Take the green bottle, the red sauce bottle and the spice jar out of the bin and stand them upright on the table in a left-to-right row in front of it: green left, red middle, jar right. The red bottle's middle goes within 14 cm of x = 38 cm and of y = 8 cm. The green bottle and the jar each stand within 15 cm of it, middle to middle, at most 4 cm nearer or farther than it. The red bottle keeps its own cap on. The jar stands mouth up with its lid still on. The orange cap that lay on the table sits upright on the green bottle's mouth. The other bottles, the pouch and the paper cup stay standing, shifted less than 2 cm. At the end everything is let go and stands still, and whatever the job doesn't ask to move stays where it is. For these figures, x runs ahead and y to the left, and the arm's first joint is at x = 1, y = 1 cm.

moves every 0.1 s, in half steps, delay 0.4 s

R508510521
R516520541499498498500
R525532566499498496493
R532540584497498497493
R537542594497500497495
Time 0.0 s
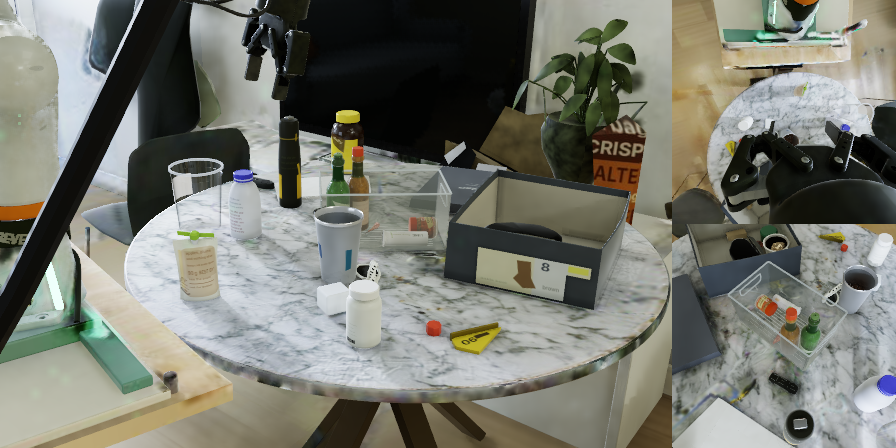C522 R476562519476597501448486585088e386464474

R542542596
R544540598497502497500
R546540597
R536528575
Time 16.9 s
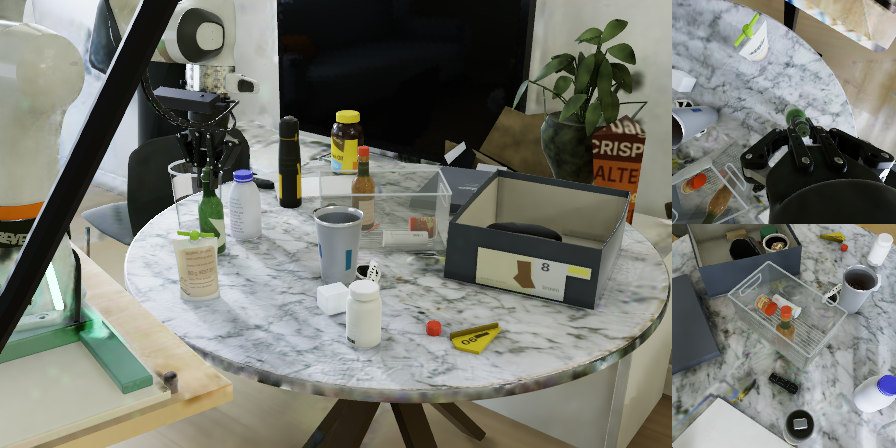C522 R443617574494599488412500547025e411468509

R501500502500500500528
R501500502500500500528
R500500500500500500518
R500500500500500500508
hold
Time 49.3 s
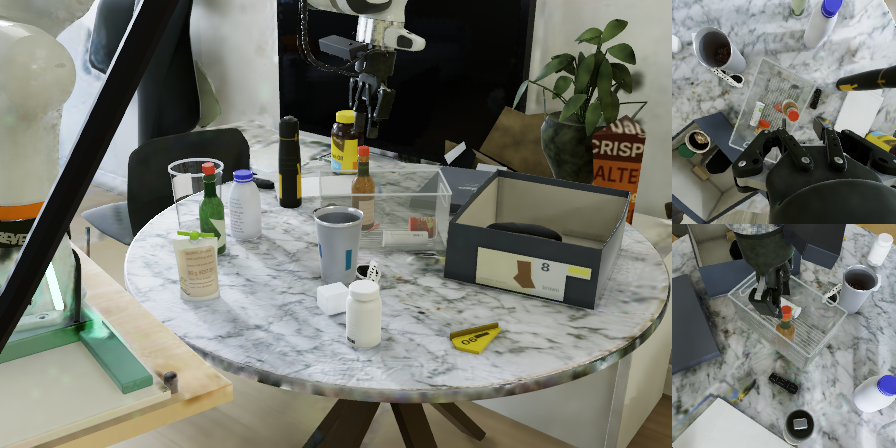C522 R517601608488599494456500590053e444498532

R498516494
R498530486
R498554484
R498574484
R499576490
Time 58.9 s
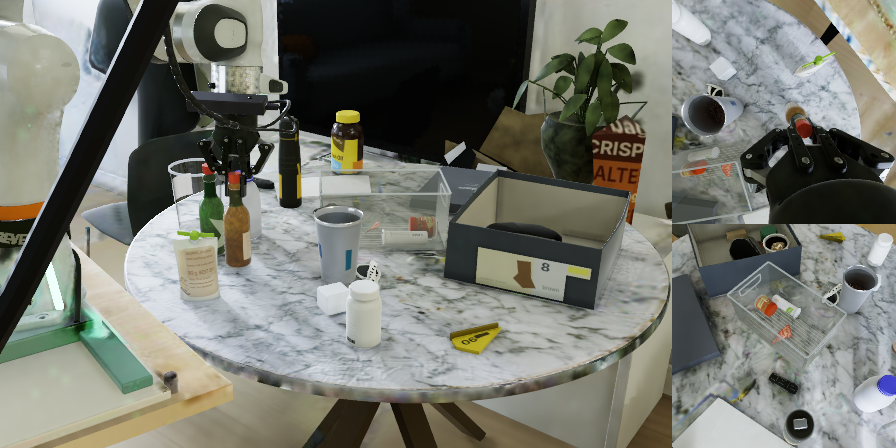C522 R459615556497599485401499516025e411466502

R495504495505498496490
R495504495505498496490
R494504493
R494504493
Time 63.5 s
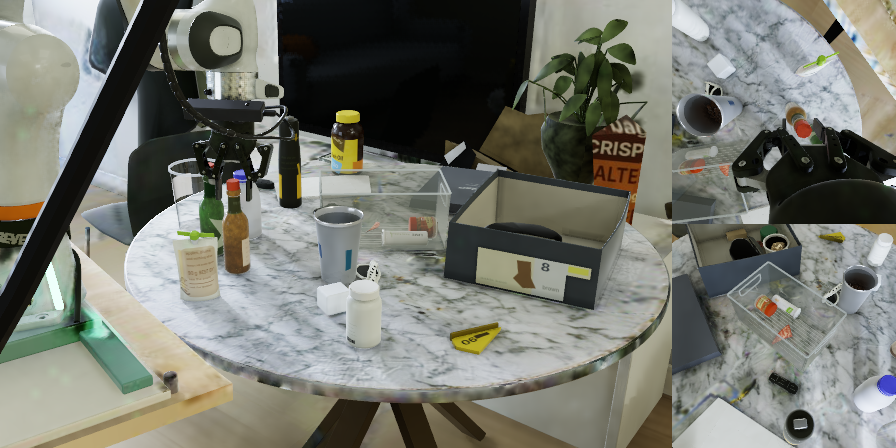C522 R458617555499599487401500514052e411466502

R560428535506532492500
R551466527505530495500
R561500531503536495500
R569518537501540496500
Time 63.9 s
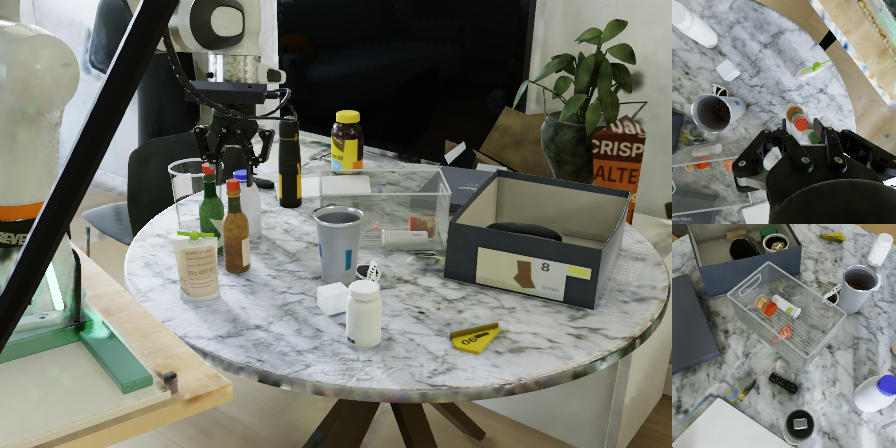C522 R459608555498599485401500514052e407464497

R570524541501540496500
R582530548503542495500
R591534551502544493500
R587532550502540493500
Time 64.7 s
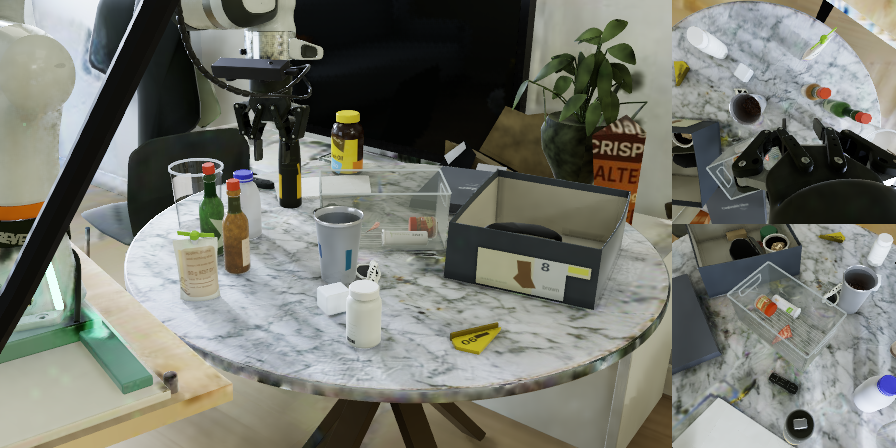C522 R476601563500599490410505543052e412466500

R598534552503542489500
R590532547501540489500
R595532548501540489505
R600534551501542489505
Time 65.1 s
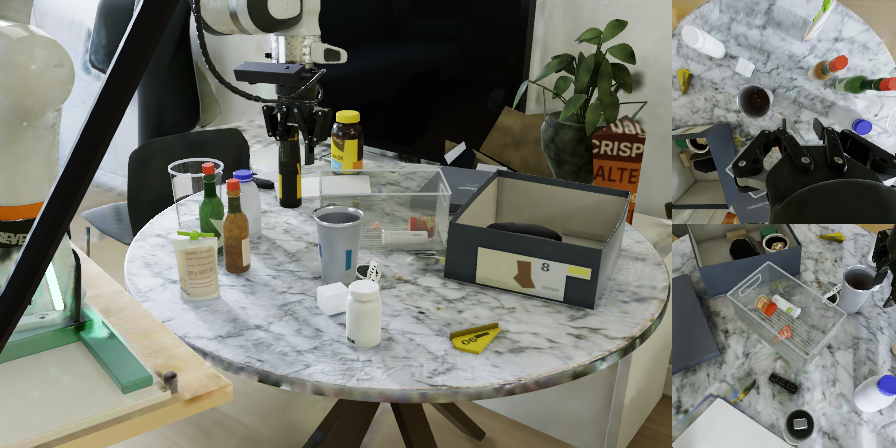C522 R487603568501600491419506558052e419469506

R590532547501538489500
R593534549501540489500
R595534550501542489500
R586532547502540491500
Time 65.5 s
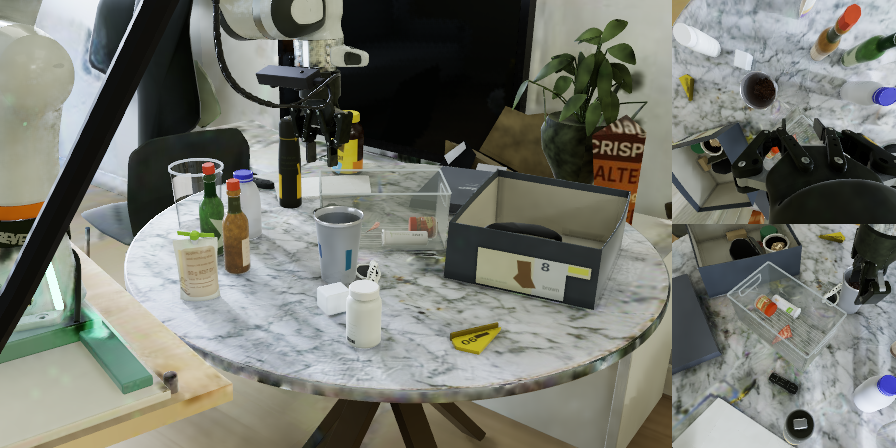C522 R498606573503600492431508572056e426473512

R588532548500540492500
R591534551500542492500
R582532548500540494500
R585534551500542494500
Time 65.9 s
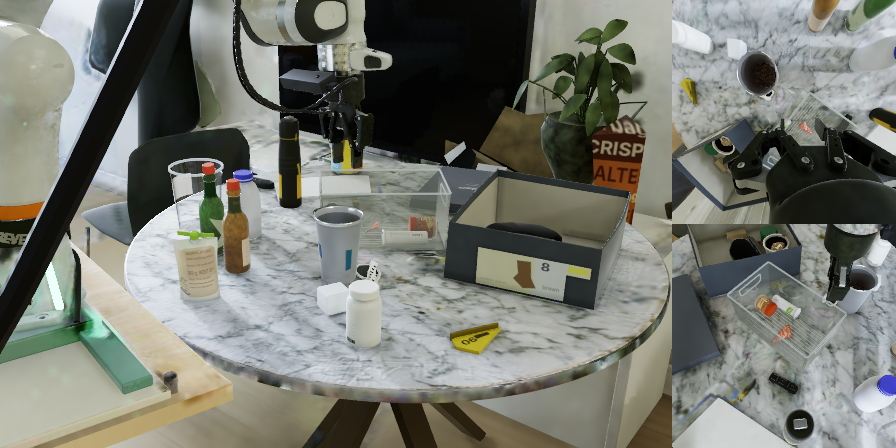C522 R510608578506600493446509583058e432478517

R587534552500544494500
R581532550500540492500
R576532549500536492500
R567532546500532494500
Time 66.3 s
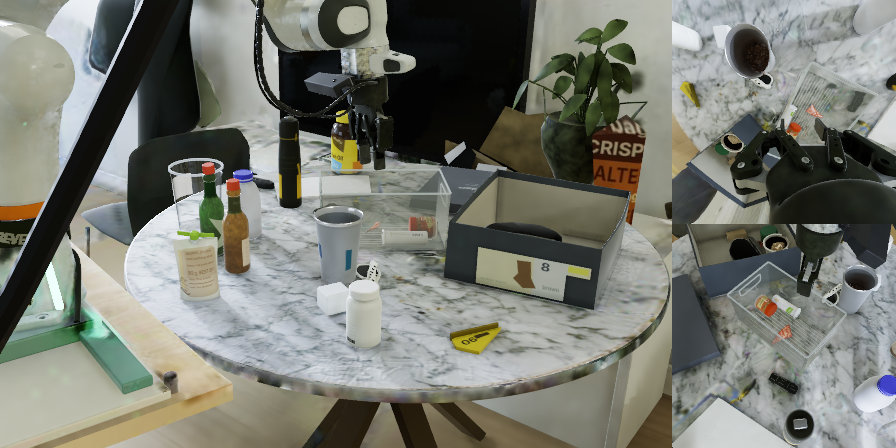C522 R522610583509599494461509592058e438485522

R557530540500530494500
R550526536499526496500
R542524532499524496500
R528520527499518496500
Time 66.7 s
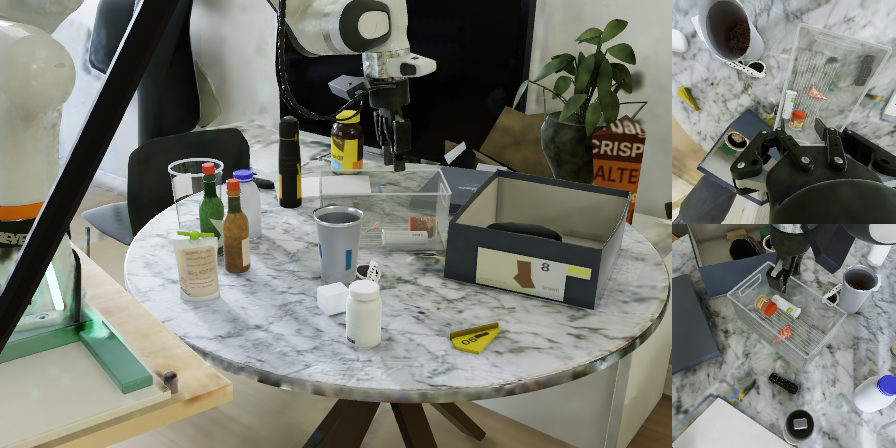C522 R533612588511599493478509597058e443492527

R524518525499516496500
R521518521497514497500
R520518519497514497500
R522518521497514497500
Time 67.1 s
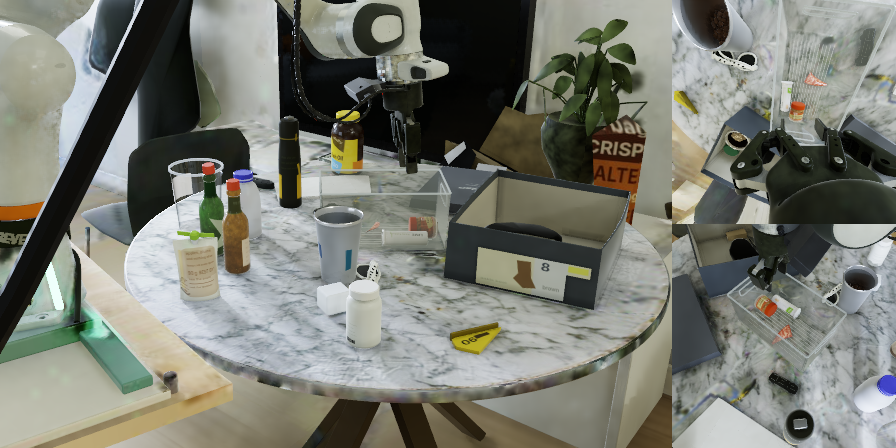C522 R539614591512599493488508599058e446498530

R522520521499514496500
R518520520499514498500
R513518517498510499500
R508516514498508499500
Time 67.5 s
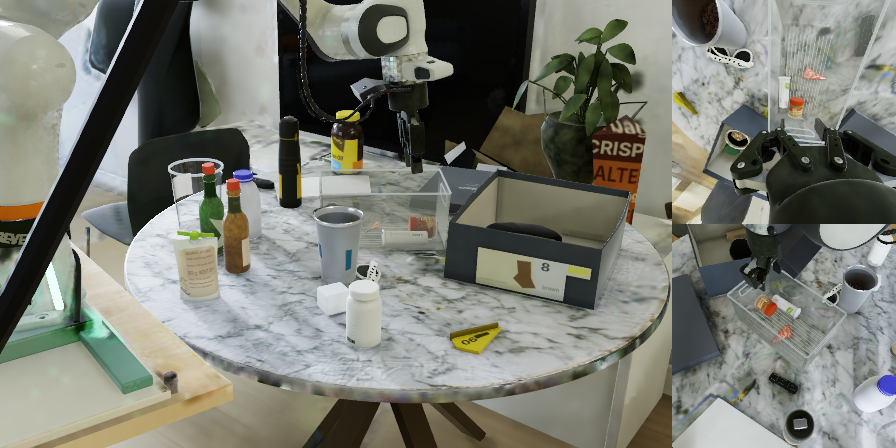C522 R542614593512599493492508599058e447500531

R506516513498508499500
R503514512498508499500
R501514510498508499500
R501514510498506499500
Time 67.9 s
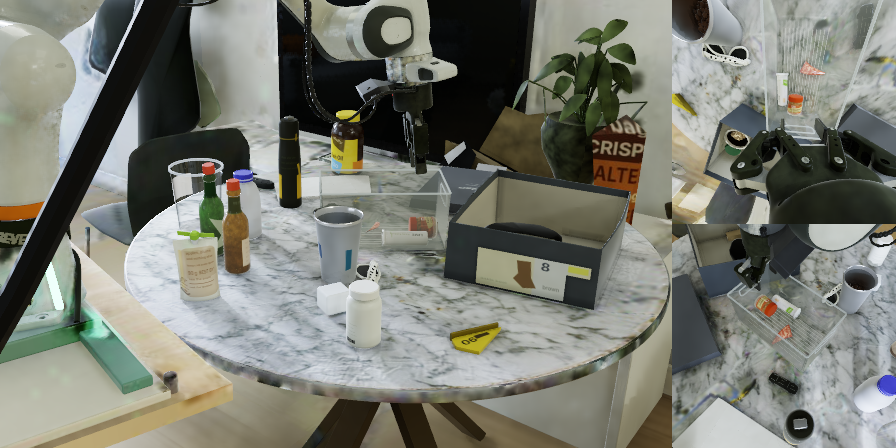C522 R544615594513599493495508600058e448503532

R501516510498506499500
R501516510498506499500
R501514510498506499500
R501514510498506499500
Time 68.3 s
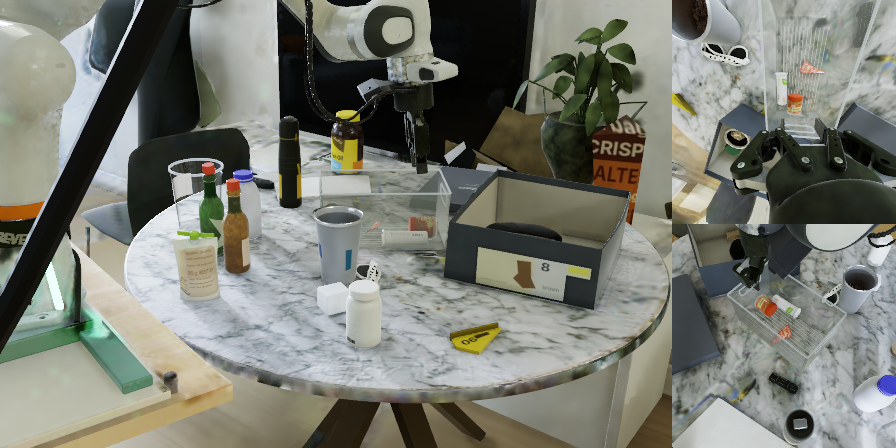C522 R544615594513599492496508600058e449503533

R501514510498506499500
R501514510498506499500
R501514510498506499500
R501514510
R502510508
R501506504
hold
R503498497
R501496498
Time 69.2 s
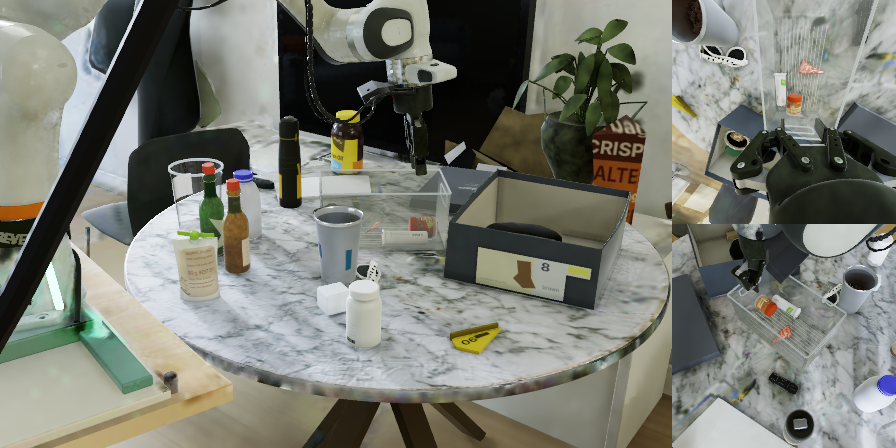C522 R544616595513599491498509600058e448505534

R501496498
R499496496
R499498496
R499498496
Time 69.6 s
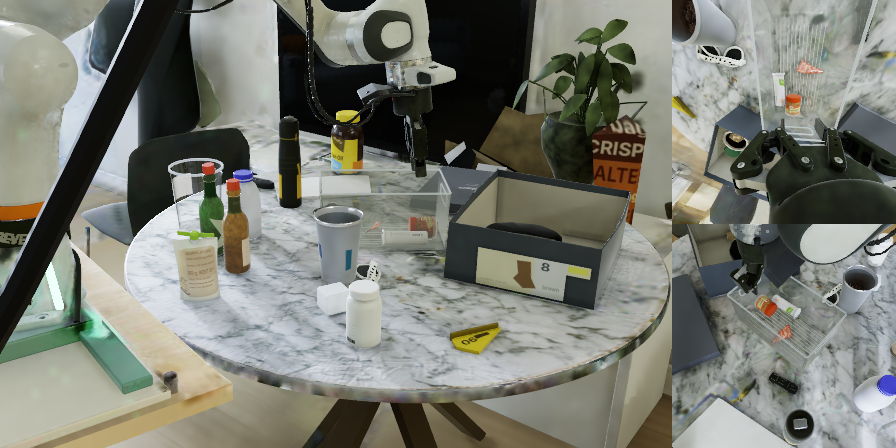C522 R544617596513599491498509600058e448506535

R499498496
R499498496
R499498496
R501520496
R503542495502500501500
R505570495
R511588495
R518598497
R523602500506498498500
R524588504508498498500
R523574506508498498500
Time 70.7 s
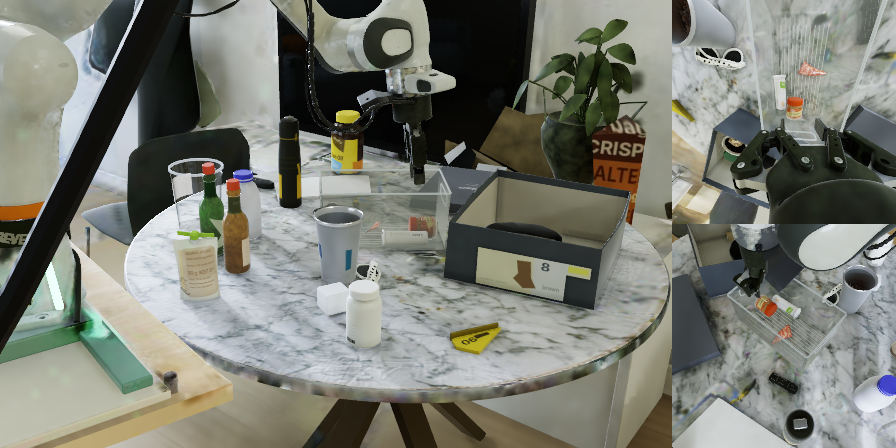C522 R544622594512599490499510599058e449508535

R519556509508496498500
R516540512506496498500
R514526519512496499500
R511516524518496499500
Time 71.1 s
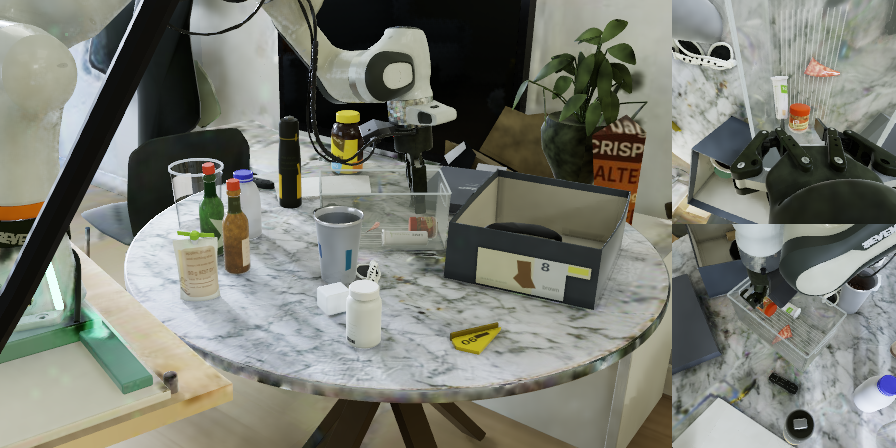C522 R545637592511599490500511599058e452516537

R510510526525496499500
R510506526527496499500
R505504524527494499500
R500502523527494499500
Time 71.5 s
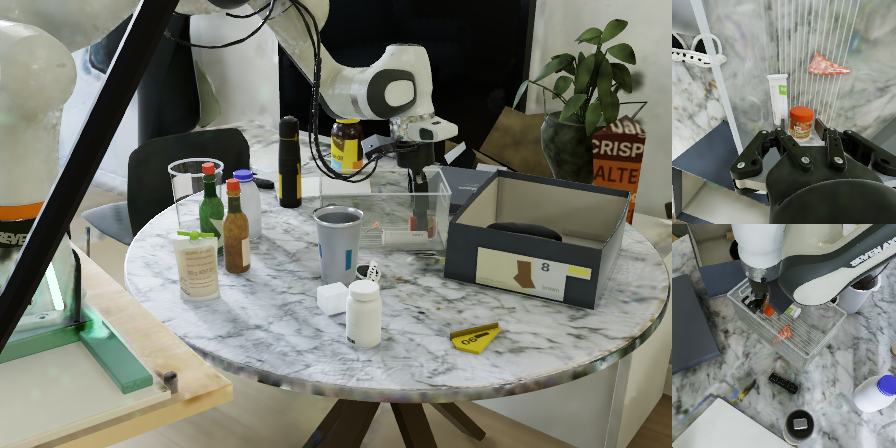C522 R546643593512599491500509600058e454521538

R496508516519494501500
R494510508513494501500
R493510504508492500500
R495514504504492499500
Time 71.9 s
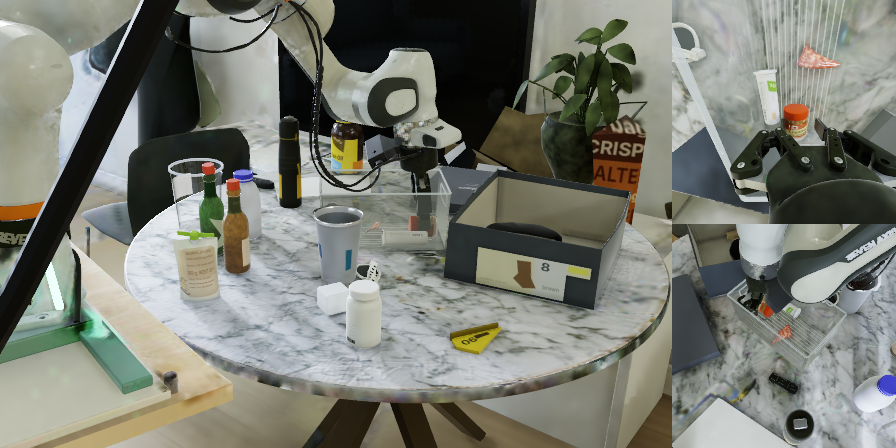C522 R548644596513599501502499600058e456522536

R496516501504494499500
R498516501503494497500
R499510502503494497500
R501504504503494497500
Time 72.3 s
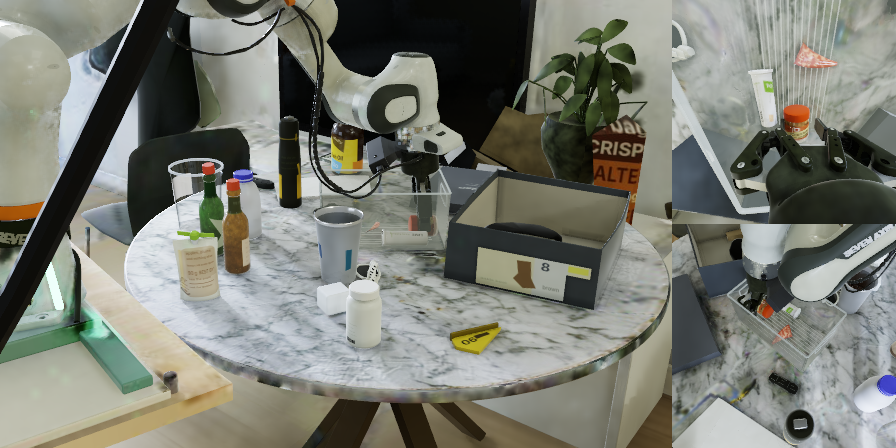C522 R548646597512599505502495600058e457522535

R502500506503494497500
R502498506503494497500
R502498506503494497500
R502498506503494497500
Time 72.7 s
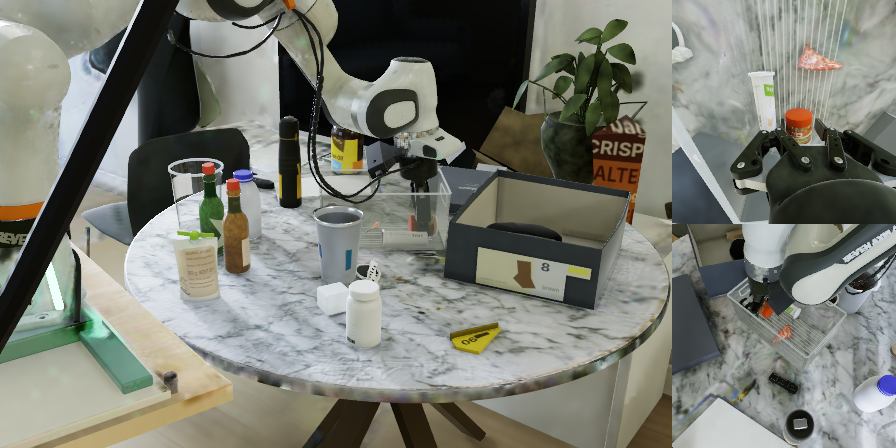C522 R548648596511599505501495600058e458523535

R502498506503494497500
R502498506503494497500
R502498506503494497500
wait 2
R497502497
R497502497
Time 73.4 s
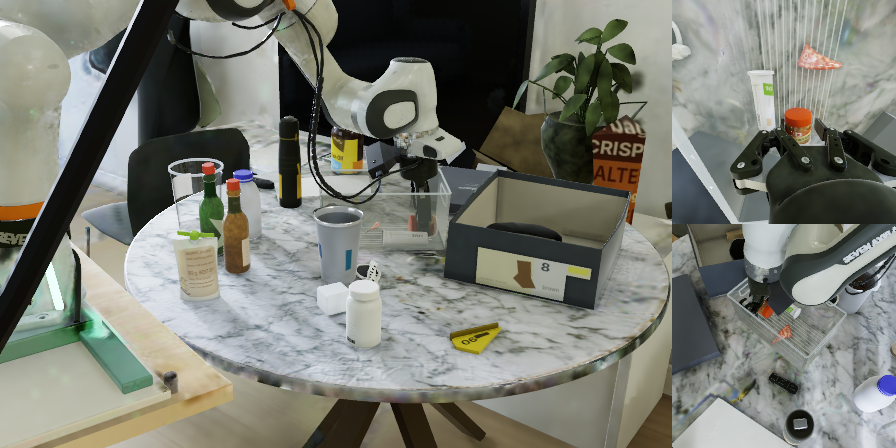C522 R548648597512599505500495600058e458523535

R497502497
R497502497
R497500497
R497500497501500502460
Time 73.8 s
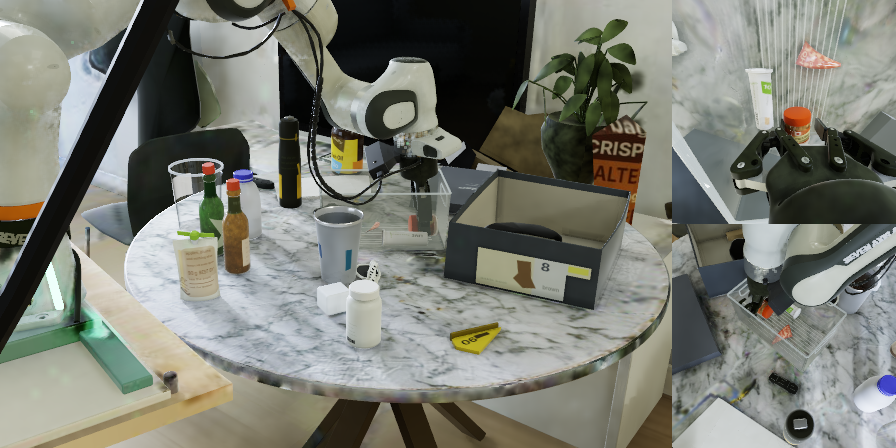C522 R548648597513599506499494600058e458523535

R497500497501500502460
R497500497501500502460
R497500497501500502460
R497500497501500502460
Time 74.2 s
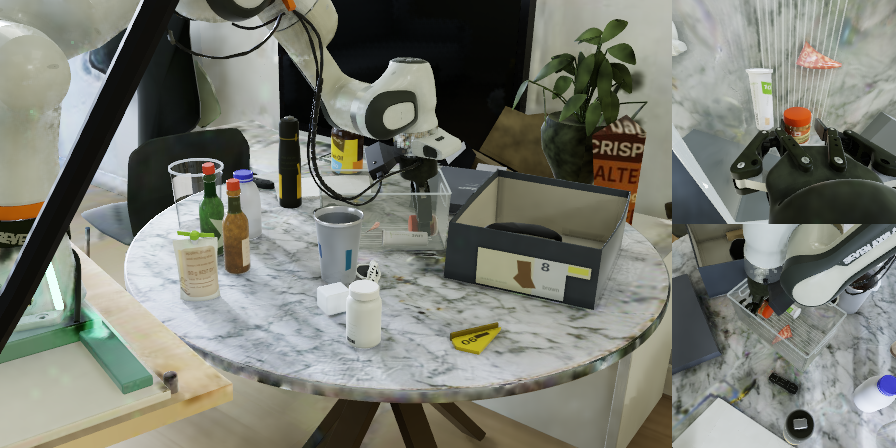C522 R548648597513599506499494600056e458523535

R497500497501500502460
R497500497
R497500497
R497500497
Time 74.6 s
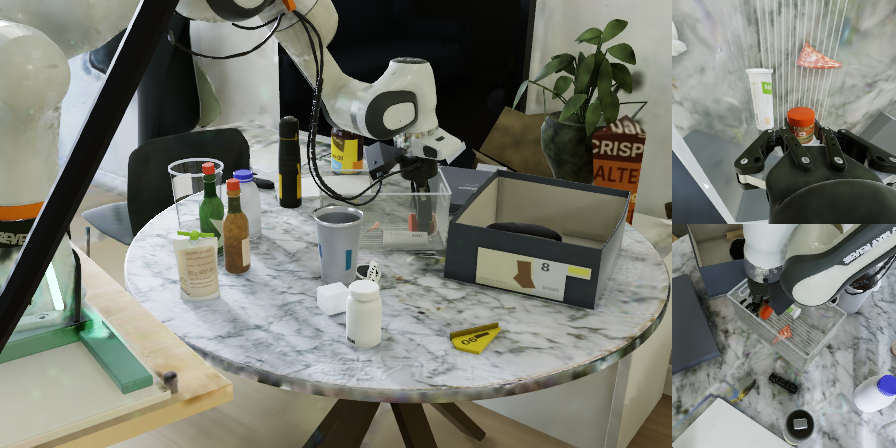C522 R548648597513599506499494600045e458523535

R495500497
R493478496
R490454494
R485418492
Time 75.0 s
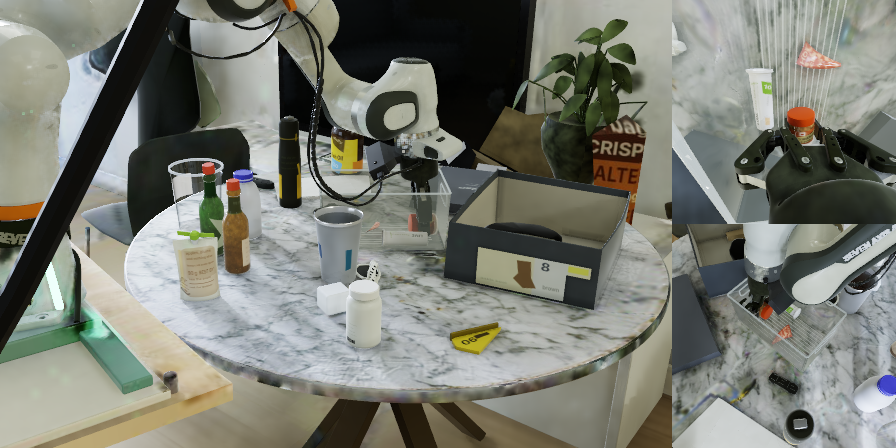C522 R548648597512599507499493600045e458523534

R482384488
R475360486
R470350481
R469350480
R469354480
R474376480
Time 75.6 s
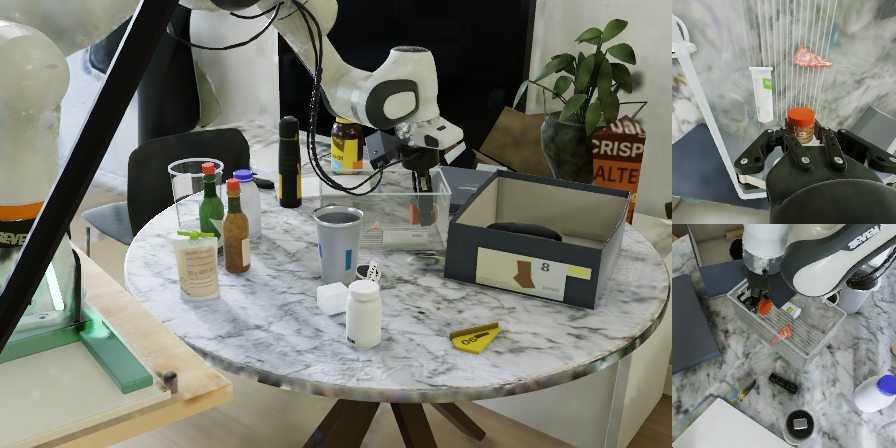C522 R549640598513599508499492600045e457518533

R478398481
R484436480494500500490
R488464480493500498490
R491484484493500498490
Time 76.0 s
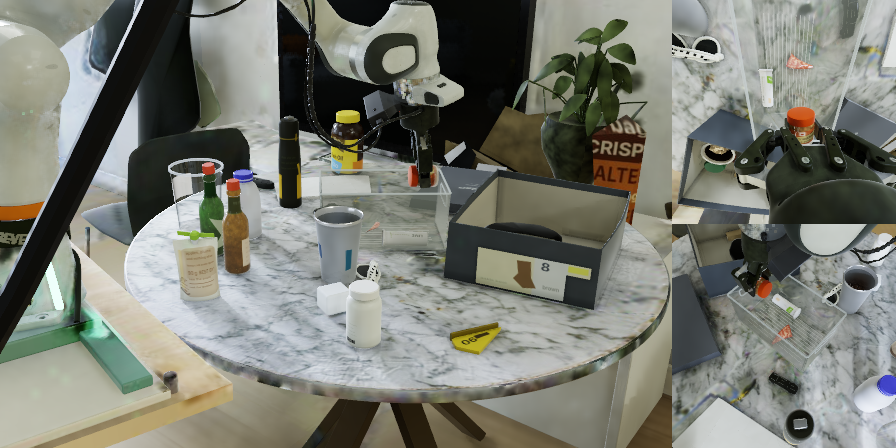C522 R547620598512599509499491600045e452505530

R494492485493500498490
R497490488
R499488490
R501486489
